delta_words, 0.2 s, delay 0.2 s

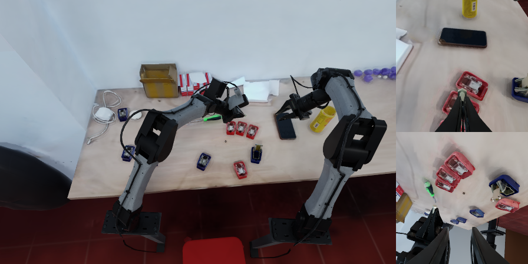R 326 674 498, -63 78 4, 27 27 -92, 25. L 182 726 544, 84 54 9, 13 -3 -99, 4. Camera 849, -1 85 53, 100 1 0

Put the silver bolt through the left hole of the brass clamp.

R left 33 down 24 away 22 tipnear 15 cw 11 tipleft 10 close 1 L right 7 up 6 near 22 tipaway 1 cw 7 tipright 4 close 4
